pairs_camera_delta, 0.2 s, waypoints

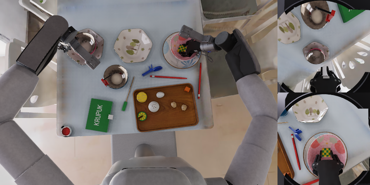R 226 -221 1020, -46 -7 88, 41 -90 14, 38. L -302 -208 897, -21 -4 98, -66 74 -11, 18. Camera 1012, 0 -15 -99

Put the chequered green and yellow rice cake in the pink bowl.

R: position x=+0 y=+0 z=+0 rotation rx=+0.4 ry=-0.3 rz=+0.1 grip=+12 | L: grip=+1
